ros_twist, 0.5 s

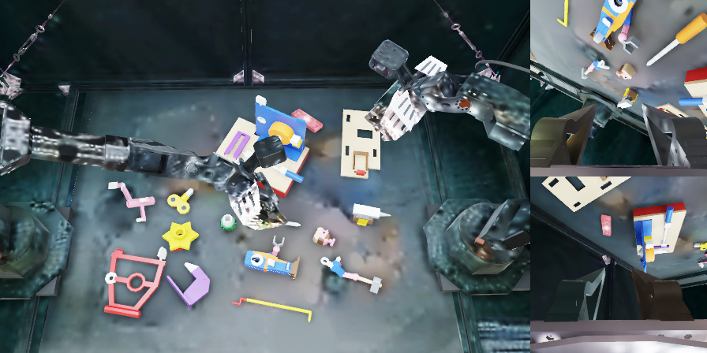R 192 -235 232, 40 48 -78, -78 63 -2, 32. L 35 -57 135, -10 -73 -67, 88 24 -40, 54. Camera -313 -21 961, 45 -1 -89, -1 -100 1

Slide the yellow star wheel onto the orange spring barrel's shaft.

right_twist: {linear: {x: 0.000, y: 0.000, z: 0.000}, angular: {x: 0.00, y: 0.00, z: 0.00}}
right_gripper: {position: 0.032}
left_twist: {linear: {x: -0.014, y: 0.089, z: -0.050}, angular: {x: 0.39, y: 0.17, z: -0.02}}
left_gripper: {position: 0.055}
